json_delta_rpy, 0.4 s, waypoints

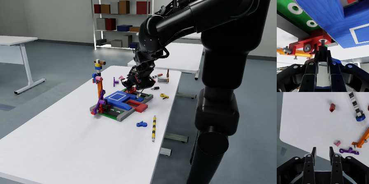R 495 -389 194, 46 14 -88, -53 83 -15, 31. L 452 -13 64, 54 -46 -71, 65 76 0, 17. Camera 28 912 470, 34 -85 -40, -93 -37 0

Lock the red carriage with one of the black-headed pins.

{"right": {"position": {"x": 0.1, "y": 0.2, "z": 0.1}, "rotation": {"roll": -0.1, "pitch": -0.1, "yaw": -0.2}, "grip": 0.35}, "left": {"position": {"x": 0.1, "y": 0.1, "z": -9.0}, "rotation": {"roll": 0.0, "pitch": 0.0, "yaw": 0.1}, "grip": 0.00}}
